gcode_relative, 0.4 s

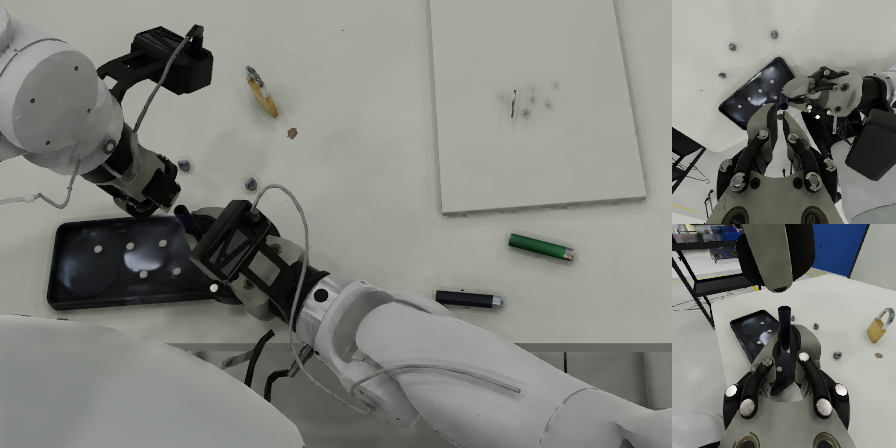R 388 111 67, 47 88 0, 88 -47 0, 12. L 390 123 135, 15 -9 -98, -47 -88 0, 7. Camera 3 -215 860, 44 21 -87, 12 -98 -17

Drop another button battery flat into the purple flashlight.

T1 G91 G1 X0.0 Y0.0 Z0.0 A0.0 B0.0 C0.0 S0.0
T2 G91 G1 X1.1 Y-4.0 Z-10.6 A-0.1 B0.1 C0.0 S0.0
